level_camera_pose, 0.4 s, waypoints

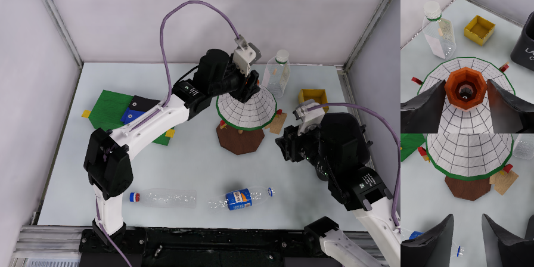R 224 704 405, -39 41 83, 90 -1 43, 37. L 146 679 581, 80 27 54, 56 0 -83, 47. Camera 983, -1 86 51, 100 1 0
R556676351461541583590499543037 L537670395580527554556500417047

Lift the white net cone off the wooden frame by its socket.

R556676351461542582590500543037 L535666394578533552556499417002
